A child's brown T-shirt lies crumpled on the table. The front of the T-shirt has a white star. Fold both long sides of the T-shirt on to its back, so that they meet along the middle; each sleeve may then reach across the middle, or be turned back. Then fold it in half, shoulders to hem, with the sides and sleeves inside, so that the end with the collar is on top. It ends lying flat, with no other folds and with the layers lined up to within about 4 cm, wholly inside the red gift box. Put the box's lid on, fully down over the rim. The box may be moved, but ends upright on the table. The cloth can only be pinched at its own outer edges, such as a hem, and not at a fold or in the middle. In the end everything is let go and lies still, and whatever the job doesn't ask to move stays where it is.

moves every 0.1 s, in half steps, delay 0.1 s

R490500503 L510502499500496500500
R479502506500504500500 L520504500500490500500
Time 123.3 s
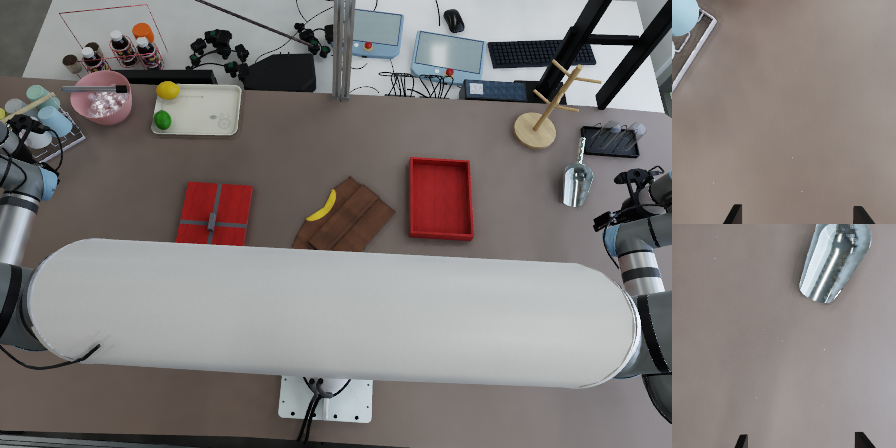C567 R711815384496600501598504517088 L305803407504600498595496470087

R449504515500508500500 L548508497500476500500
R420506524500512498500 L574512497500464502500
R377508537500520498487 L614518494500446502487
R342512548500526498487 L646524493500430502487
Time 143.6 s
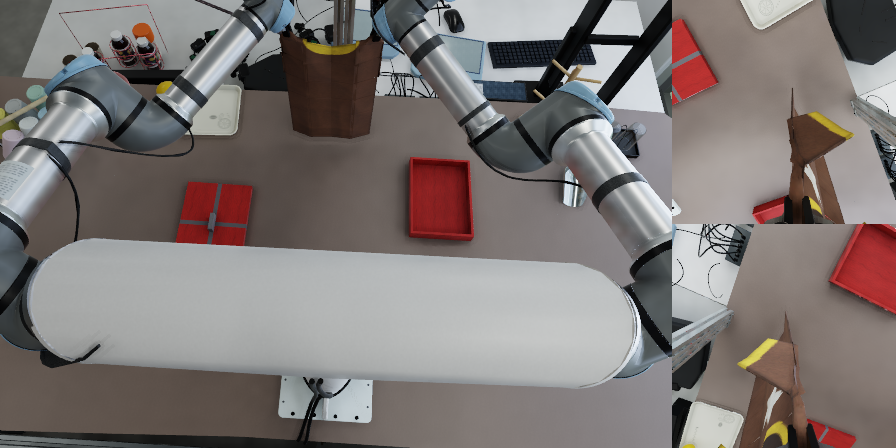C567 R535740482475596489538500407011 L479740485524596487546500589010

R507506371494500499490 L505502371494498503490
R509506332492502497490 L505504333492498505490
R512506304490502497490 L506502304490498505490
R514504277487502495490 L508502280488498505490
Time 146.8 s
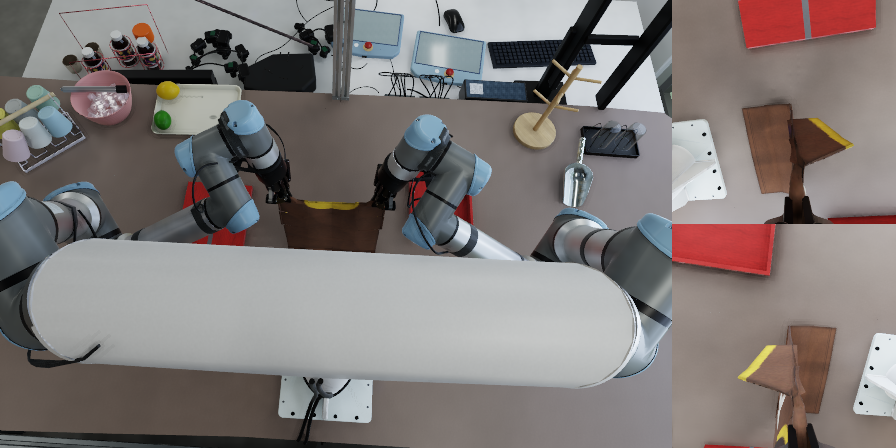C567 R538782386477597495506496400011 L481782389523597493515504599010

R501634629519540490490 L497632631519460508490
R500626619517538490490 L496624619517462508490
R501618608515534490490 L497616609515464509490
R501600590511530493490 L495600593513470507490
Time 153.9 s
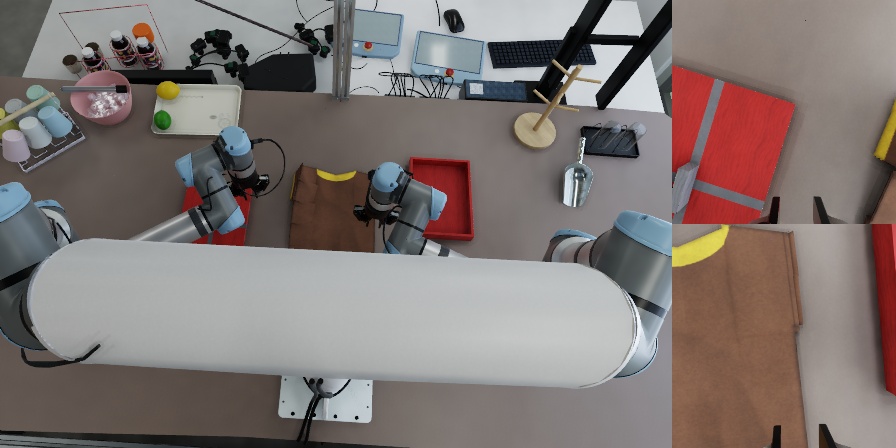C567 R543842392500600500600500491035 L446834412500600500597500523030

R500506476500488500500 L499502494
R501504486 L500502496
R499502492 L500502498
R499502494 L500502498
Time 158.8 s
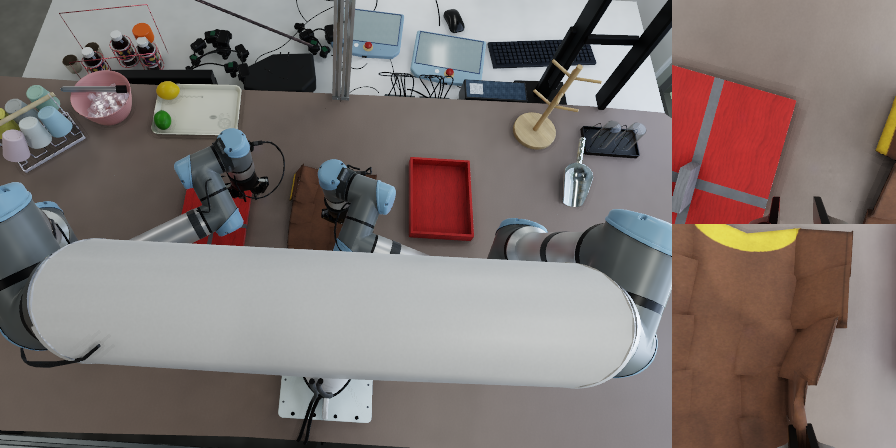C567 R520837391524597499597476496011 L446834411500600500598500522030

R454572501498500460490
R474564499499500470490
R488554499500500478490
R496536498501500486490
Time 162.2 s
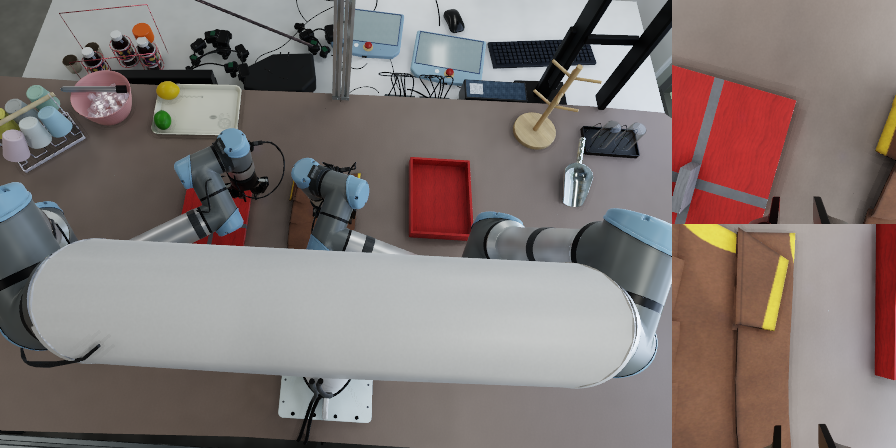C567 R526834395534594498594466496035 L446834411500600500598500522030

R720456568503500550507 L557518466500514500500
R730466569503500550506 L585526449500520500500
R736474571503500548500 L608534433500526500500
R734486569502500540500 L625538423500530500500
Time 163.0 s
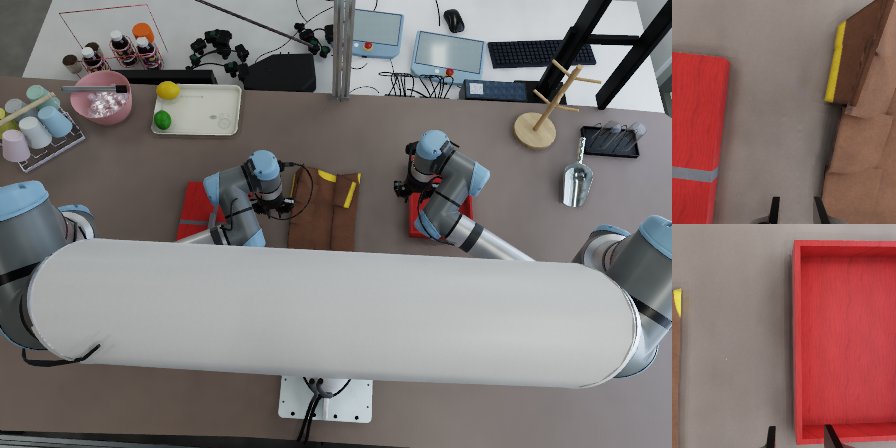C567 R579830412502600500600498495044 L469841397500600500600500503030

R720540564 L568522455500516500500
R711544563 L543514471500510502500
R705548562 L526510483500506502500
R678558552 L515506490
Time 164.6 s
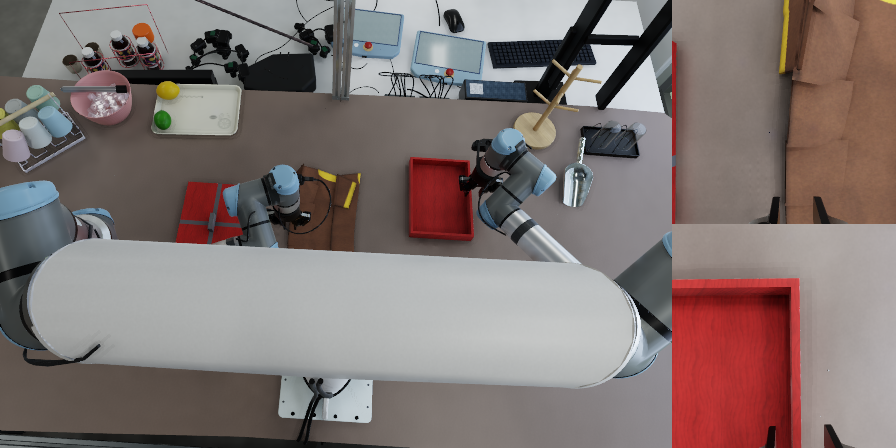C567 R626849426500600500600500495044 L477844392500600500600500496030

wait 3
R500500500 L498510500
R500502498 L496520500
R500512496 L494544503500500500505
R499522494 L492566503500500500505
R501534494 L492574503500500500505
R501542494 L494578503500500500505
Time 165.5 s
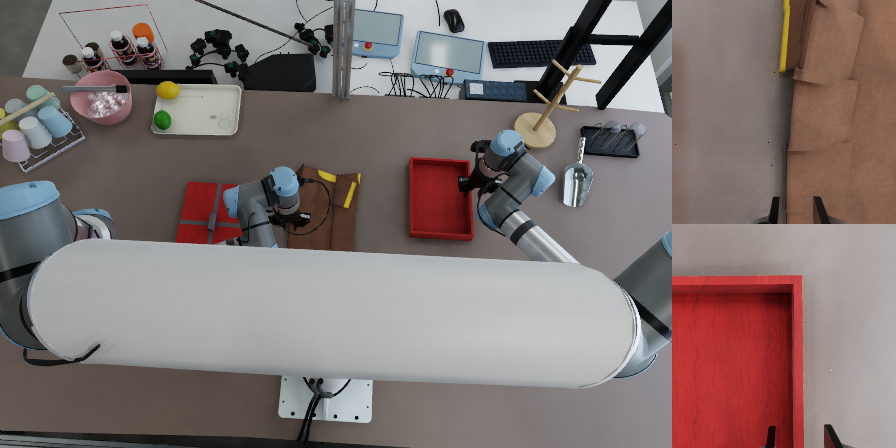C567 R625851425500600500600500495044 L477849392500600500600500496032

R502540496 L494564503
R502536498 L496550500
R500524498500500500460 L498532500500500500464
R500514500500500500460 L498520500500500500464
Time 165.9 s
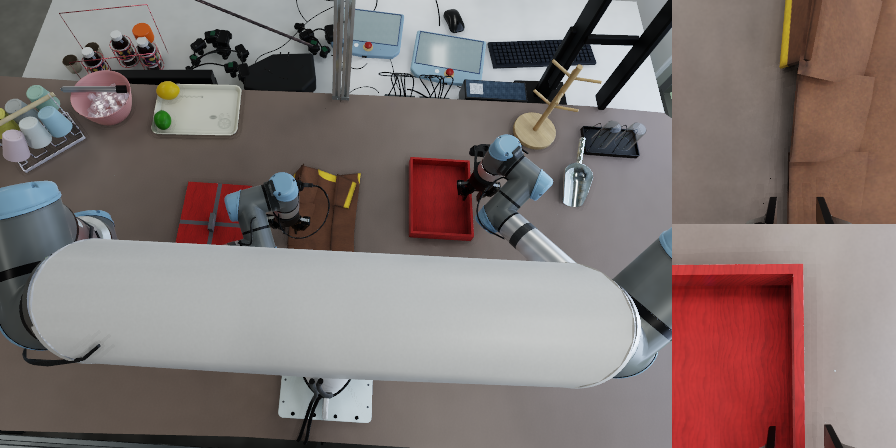C567 R626856425500600500600500495044 L476857392500600500600500496035

R498508500500500502460 L498510498500500500464
L498506498
R498502502500500502467 L498504498500500500473
R498500500500500500483 L500504498500500500489
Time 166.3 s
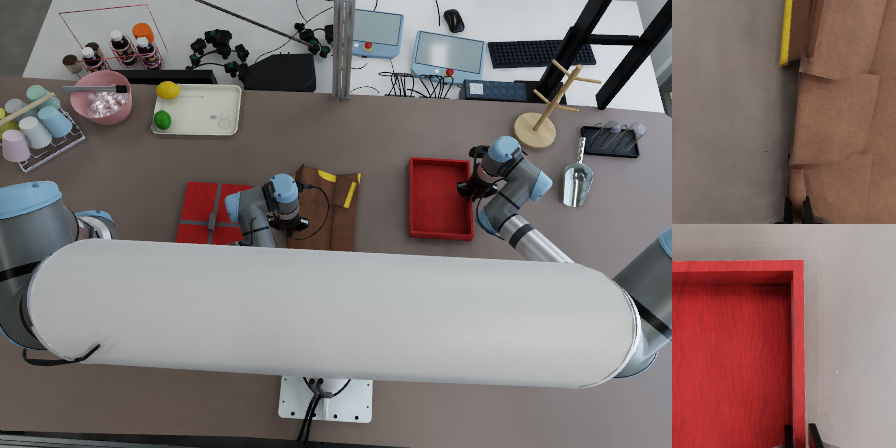C567 R626856425500600500600500495009 L476858392500600500600500496011

R500500500500500500491 L500502500500500500489
R502496500500500500491 L500502500500500500489
R502496500500500500491
hold
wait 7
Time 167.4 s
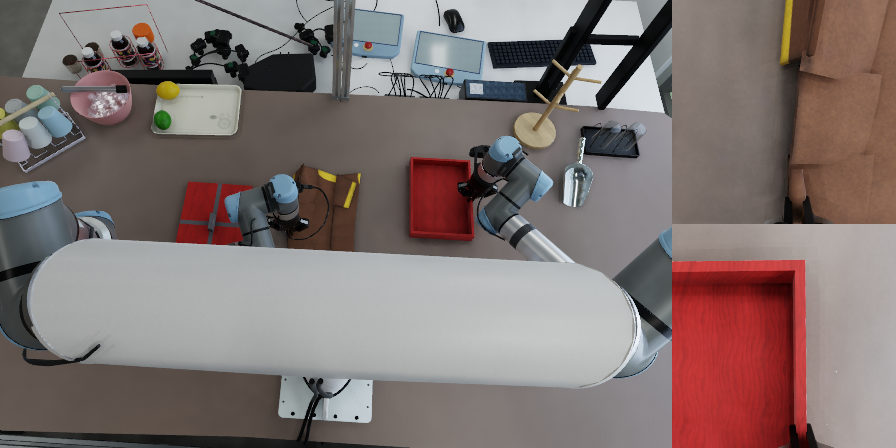C567 R626856425500600500600500495009 L476858392500600500600500496011

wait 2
R498498500 L504492500
R496494500 L506486499
R480488502 L514468499
R464482506 L524448500
R433480511 L538424500500500502490
R405478514 L548404501
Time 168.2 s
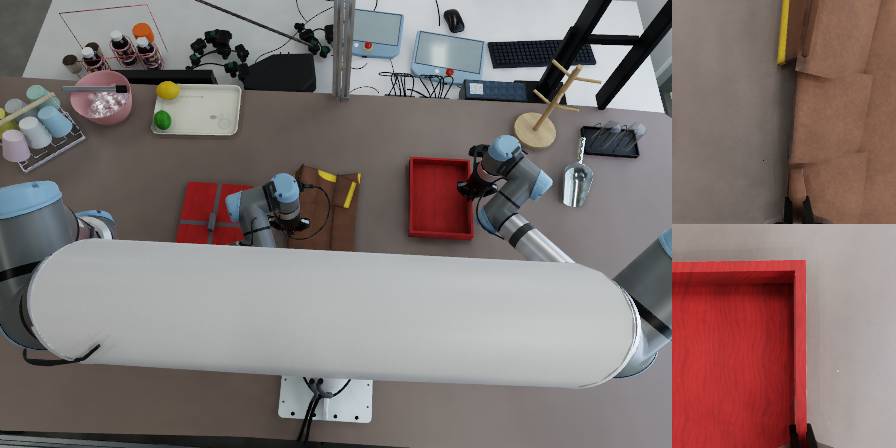C567 R624854425500600500600500495009 L478854392500600500600500496011

R373486517 L564392500501500508490
R349492519 L576386498501500512490
R343500520 L592396499500500522490
R347510519 L602408498501500528490
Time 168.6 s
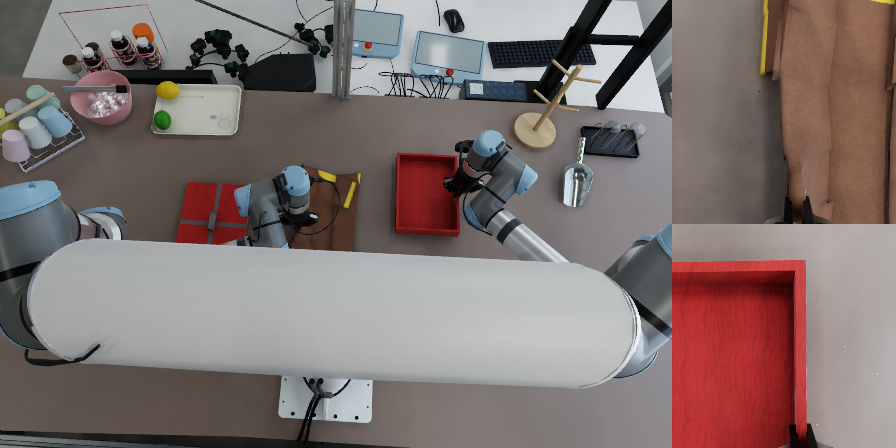C567 R609852427500600500600500495009 L486842392496600500600504496011

R371516517 L608440495502500538490
R393520513 L610472493502500544490
R424520508 L600510494503502548490
R450520505 L588540495501502550490
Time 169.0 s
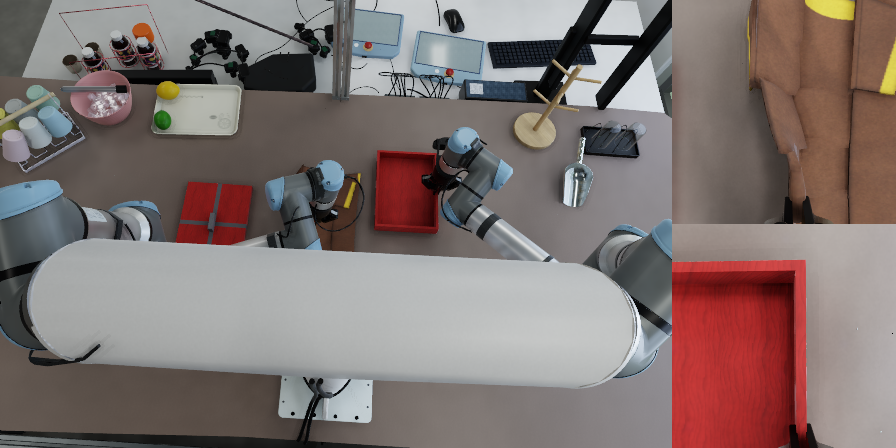C567 R594854430500600500600500495009 L498836391480598501598520496010

R470514501500498500530 L566560495502502544490
R482510500500498500530 L548570495502500540490
R490496499500498500530 L530562497501500530490
R494486499500500500530 L516552496500500520490
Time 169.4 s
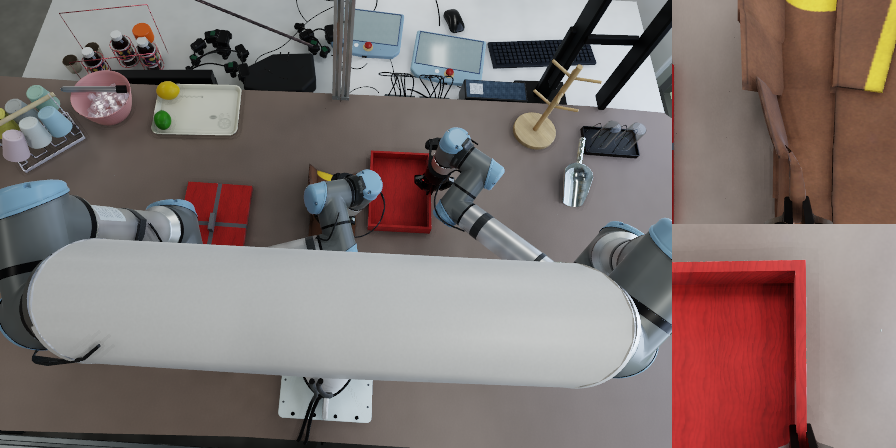C567 R591855430500600500600500495017 L506843391463593502593537496010

R488462501498506500523 L508534497501500512524
R480442504498512500507 L504520498501500506524
R455424513494530503500 L502502500500500504524
R432414519492546505500 L498486502500500502524
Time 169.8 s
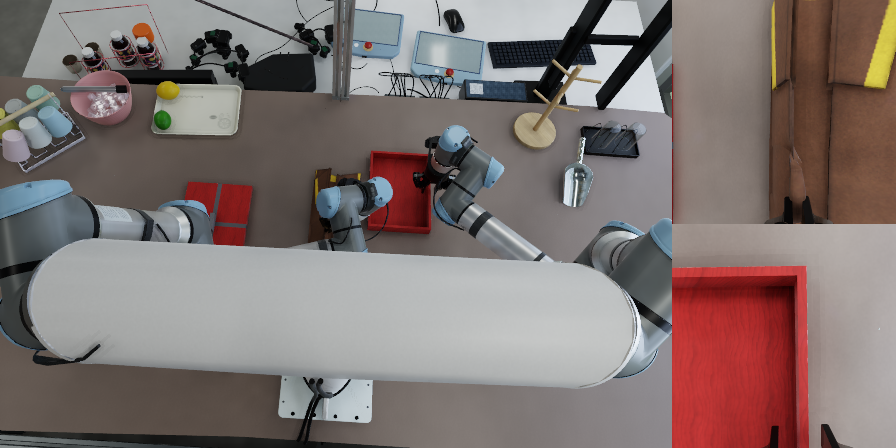C567 R590851430500600499600500492039 L506847391458591502591542496013

R394420529487572507493 L493464513500496500522
R365430538483594510493 L486446522500494496505
R340446544479610512488 L479432546501478488500
R324462550477620514488 L473426567500466482500
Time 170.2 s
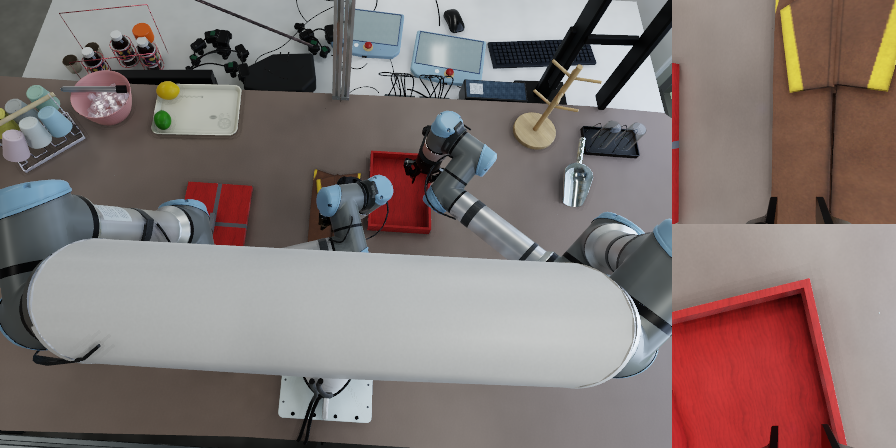C567 R577841434495600495593502462035 L506843392459591501591541498034

R312480551478620518491 L465444596499442470500
R304492552480616522493 L464460618500422462500
R302512548483606526500 L466480640499404452493
R302526546487598529500 L466496656501392446493
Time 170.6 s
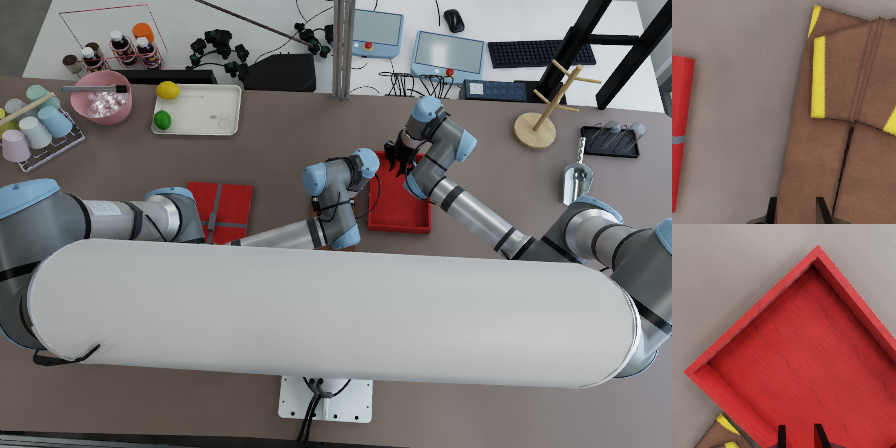C567 R555839440484598492563504422027 L502837404472596492593529521034

R321532540491584529500 L469508666500386442490
R339536536493572527500 L471516674500382440490
R376530527496554522500 L481524673498382442492
R405524518498540516500 L487530672498384442500
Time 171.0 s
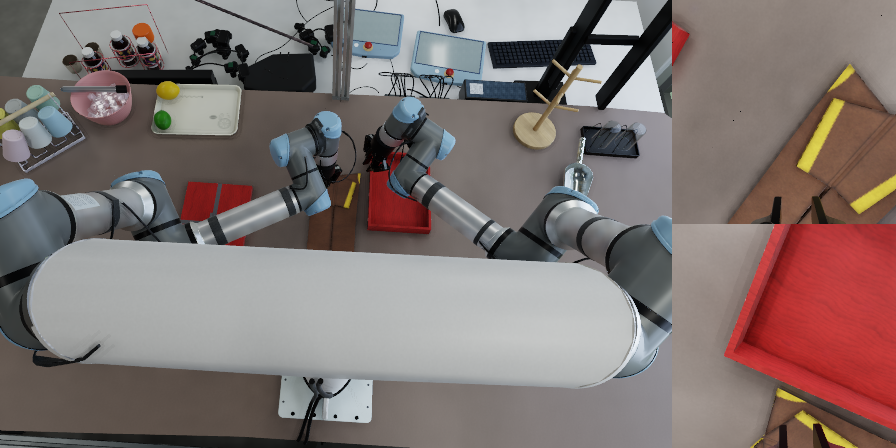C567 R534843446470595496532506406026 L500839423502599486577508563026

R439516510497524512500 L496534655497396448500
R460510504499514506500 L502534639498408456500
R478508500498508504500 L505530606497430466500
R486506497 L506522582497446474500
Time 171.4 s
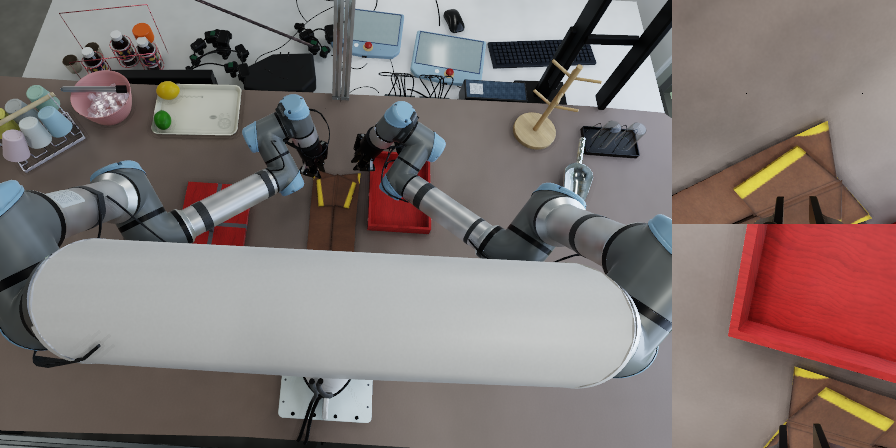C567 R528844447466594499522507403026 L499843442527596492544495590024

R492504497 L507512554498466484500
R494504497 L505506532499480490500
R494502497 L502500518499490494500
R496502498 L501498510
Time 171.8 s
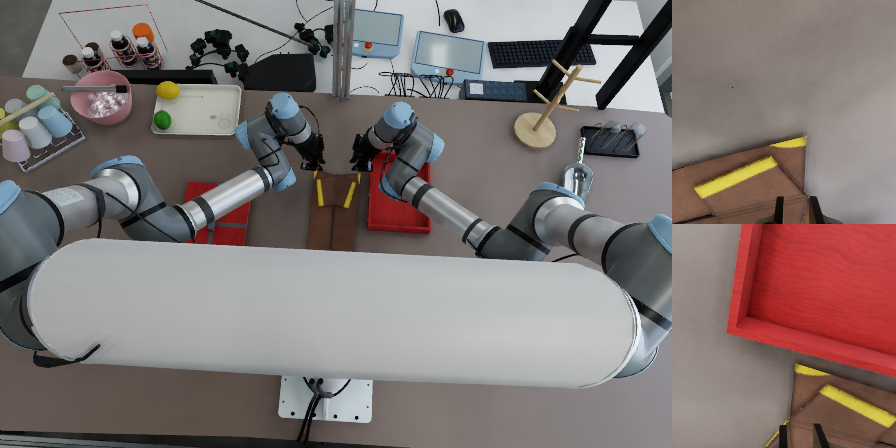C567 R527845447465594499521507402026 L500845447534594495531494595024

L501496508
L501496506
L500496504
L500496502
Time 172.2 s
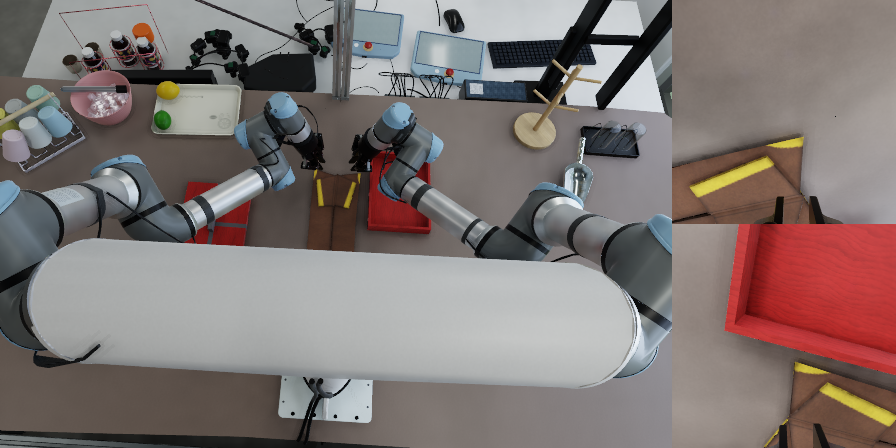C567 R526845447465594499521507402026 L500845448535594495530493595024

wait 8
L498504500
R500504500 L498510502
R500510502 L498516504
R500528504500504500500 L499532508500504500500
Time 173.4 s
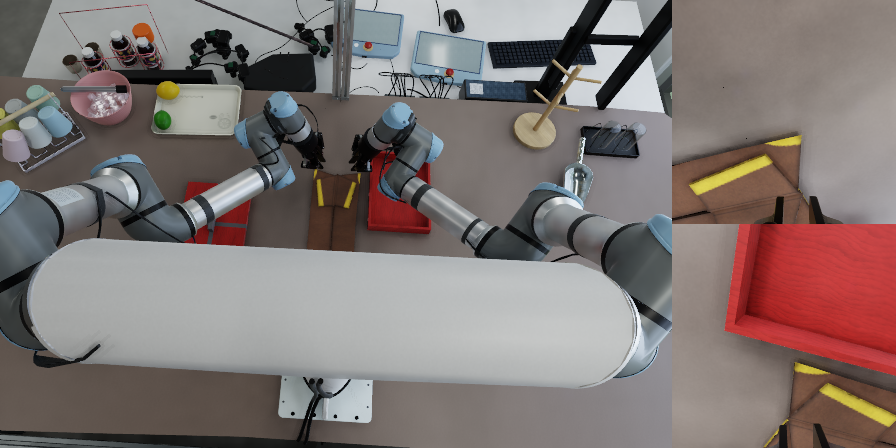C567 R527845447465594499521507402026 L500845448535594495530493595024

R501544506500506500500 L503542510500506500500
R499558506500508500500 L505556512502508500500
R496568502500508500500 L507566511500510500500
R496566502500506500500 L507562507500508500500
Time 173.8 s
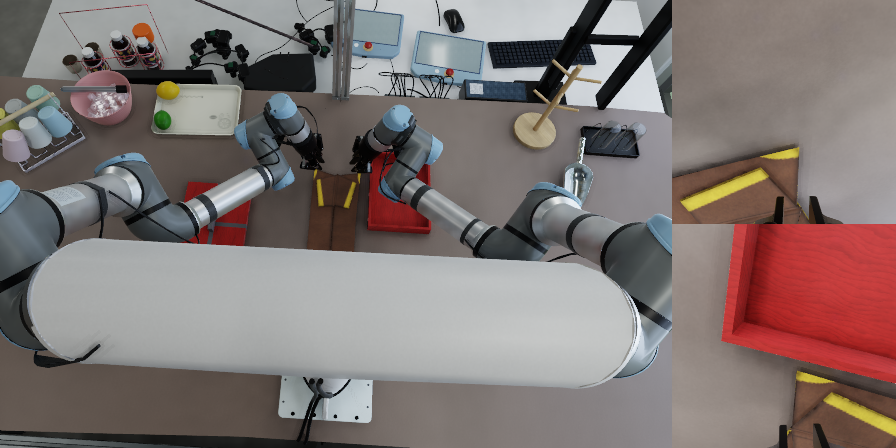C567 R527850448465594500519507402026 L499851450534594495532493594024

R496560500 L507556505500506500500
R496546498 L506542501
R496534498 L506530499
R496522496500502500475 L506518499500502500476
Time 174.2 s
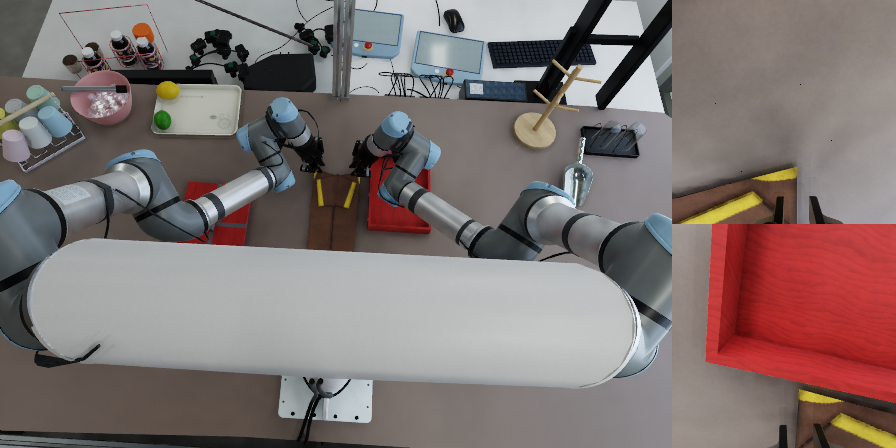C567 R527857449465594501517507402026 L499857451534594494534493594024

R496514496500502500474 L506510497500502500476
R496508496500500500474 L506506497500502500476
R496504496 L506502497
R496504496500500500486 L508502497500500500484
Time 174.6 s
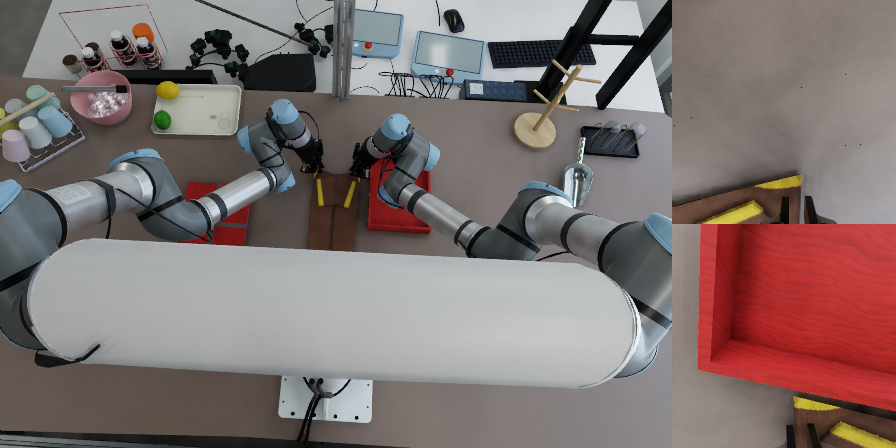C567 R527858449465594501516507402011 L499858451534594494535493593011

R496502496500500500489 L506500497500500500488
R496502498500500500489 L506500497500500500488
R496502498500500500489 L504500500500500500488
hold
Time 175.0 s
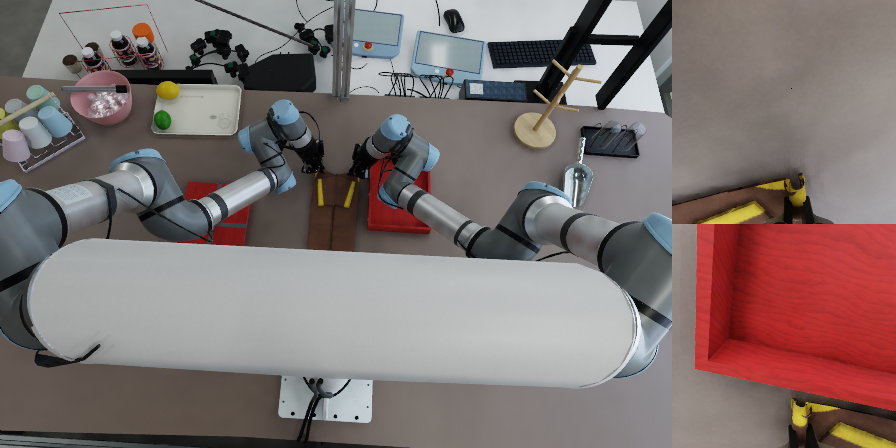C567 R527858448465594501516507402011 L500858451534594494535493593011

hold
hold
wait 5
R502494500 L498496500
R502490500500500498490 L498492500500498502490
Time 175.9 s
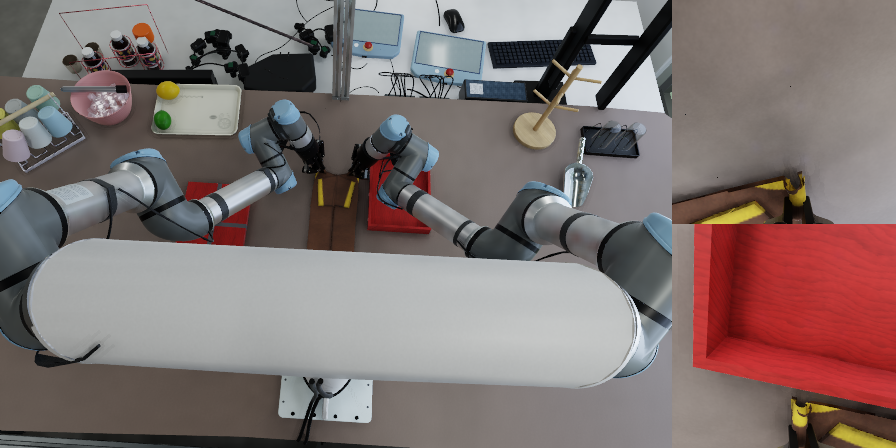C567 R526858448465594501516507402011 L500858451534594494535493593011

R502478498499502494490 L498480498501498506490
R504470498499504492490 L498468496501496508490
R503452494499506488490 L495450492501494512490
R503436490499508486490 L497434486501492514490
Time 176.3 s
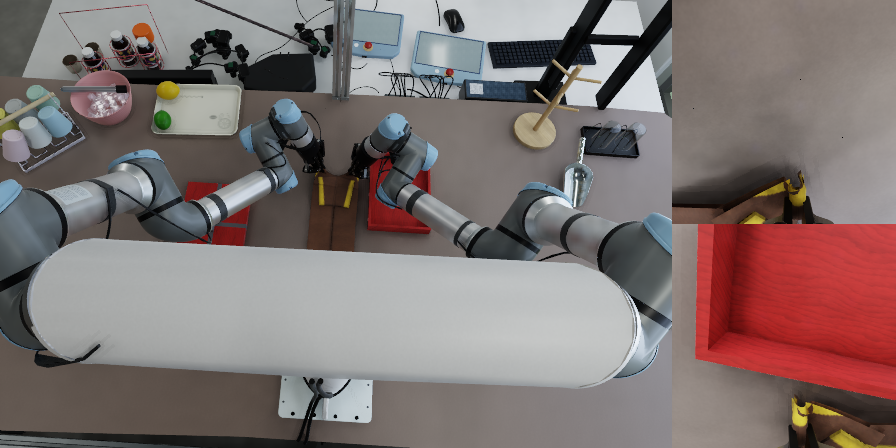C567 R526856448467595501516506401011 L501856450532595494534494594011

R504414481498508484490 L494412479502490516490
R503396474498510482490 L495396470502488518490
R504374463498510480490 L492374461502484520490
R505356453498512478490 L491356451500482520490
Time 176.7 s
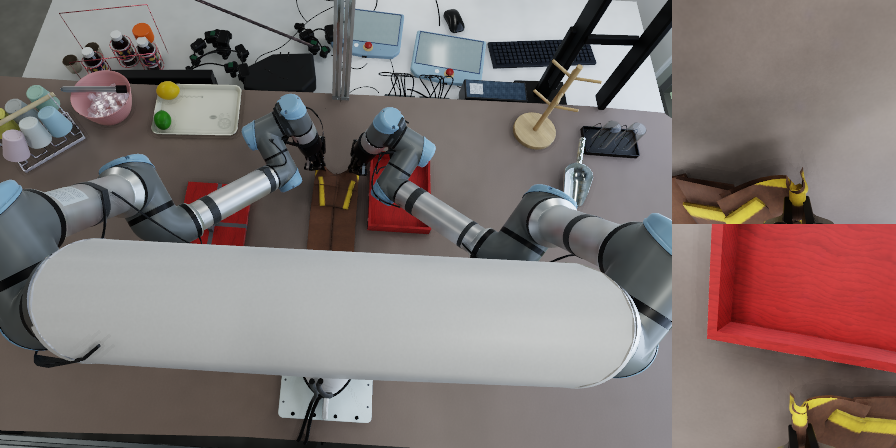C567 R525845445474597501512504401011 L501845447526597496531496595011

R506334443498514478490 L490334441500480522490
R507318435496514478490 L491318431500478522490
R508302425496514480490 L490302421500476520490
R510292417496514482490 L491292410500476518490
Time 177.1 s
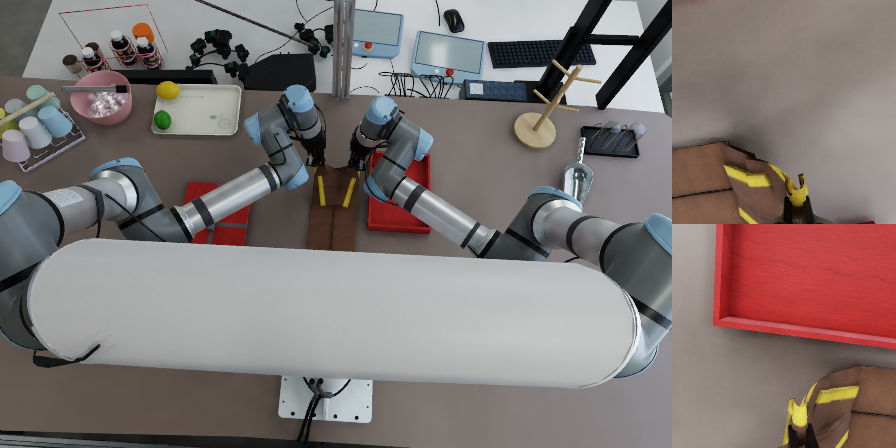C567 R525825438483598501507502400011 L501826440517598498523498597011

R513284408497512486490 L492284402499478514490
R510276402497512488490 L494278396499480512490
R512272396499510492490 L495276394499482510490
R515272394499510492490 L501272391499482508490
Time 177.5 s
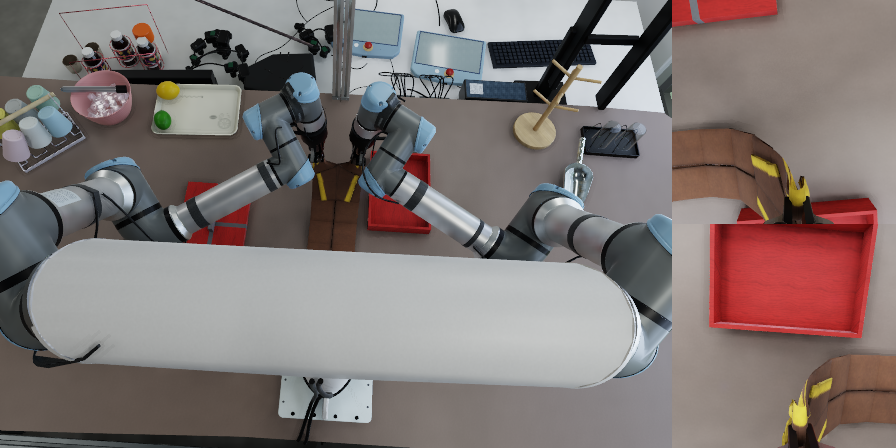C567 R526800427488599500502500400011 L501800428511599499514500599011

R522276395499510494490 L507276393499486506490
R526280397500508496490 L513280394500486504490
R538292404500508498490 L526292403500490502490
R549304411 L537302410500492500490
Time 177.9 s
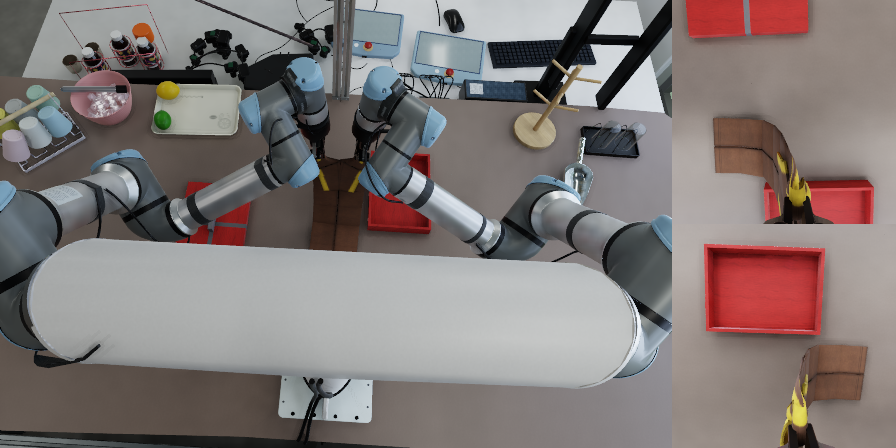C567 R528773415491600500498500400011 L502773416509600499508500600011

R564322421 L554320420
R577336430500504500490 L567334429
R593354442 L585352441
R604370451 L598368452500498500490
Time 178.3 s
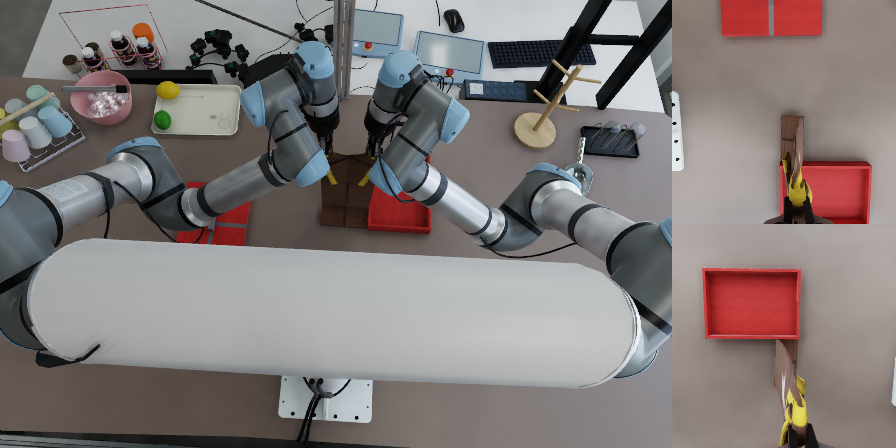C567 R536752405491600500497499400011 L509752407509600499506500600011

R619390464 L613388464
R630404473500502500490 L626404473
R637424484 L635424484
R642442492 L638440492
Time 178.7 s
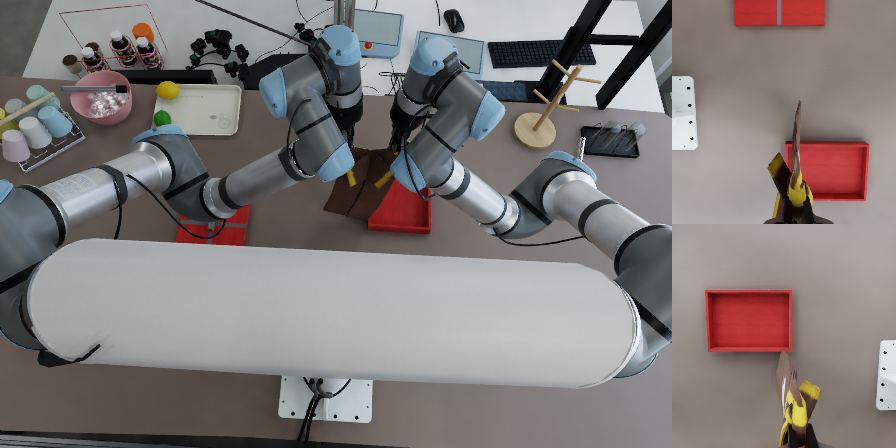C567 R550739401491600500496500400011 L523739403509600499505500600011

R639458498 L635456498
R633466503 L629466503
R619474504 L615474504
R607478505500502500490 L603478504
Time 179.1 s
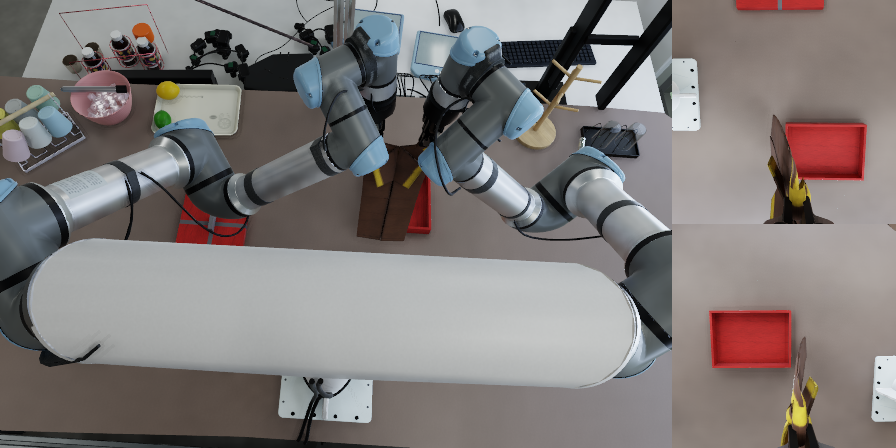C567 R566734401491600500496500400011 L539734403509600499505500600011

R589484505 L587482503
R575486504 L573484503
R557490504 L555488503
R543492504 L540492502
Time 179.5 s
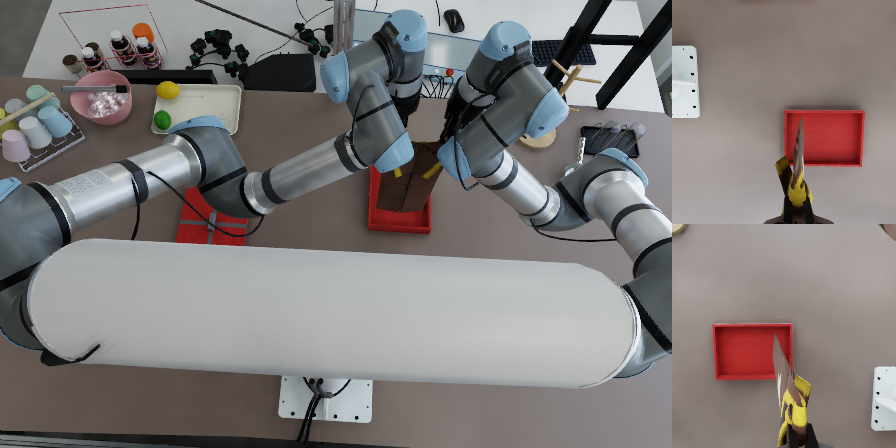C567 R576732402491600500495500400011 L549732403509600499505500600011

R528496501 L526494499
R518498500 L516498498
R512498501 L508498499
R508500499 L504498500
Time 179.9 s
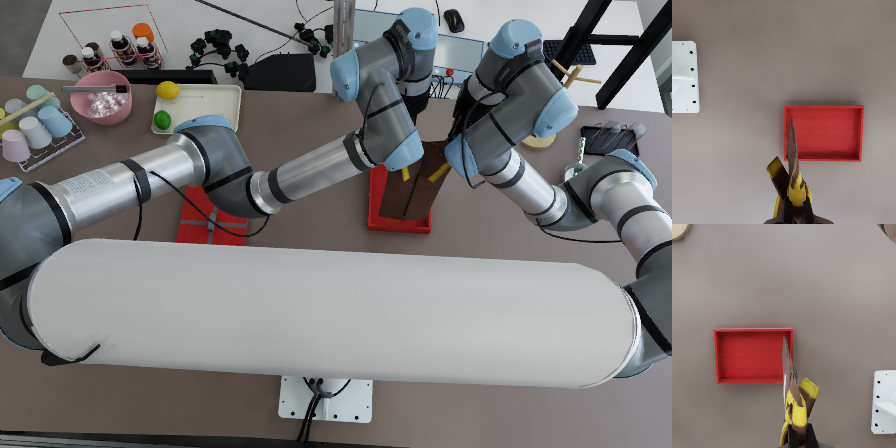C567 R578731402491600500495500400011 L552731404509600499505500600011

R506500499
hold
hold
hold
